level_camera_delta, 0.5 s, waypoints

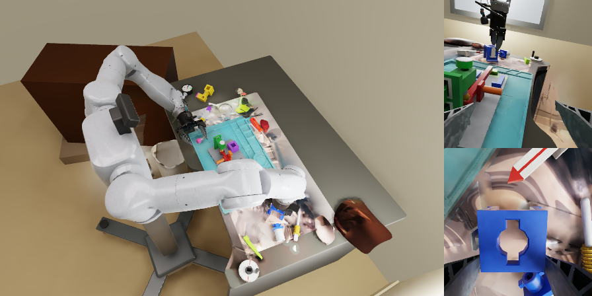R 222 1063 434, 0 100 0, 88 0 -47, 54. L -111 1030 761, 53 19 -83, -81 -18 -56, 82. Camera 1118, 0 82 57, 100 0 0

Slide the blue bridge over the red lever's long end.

R500480502500500500484 L500500500500500500501
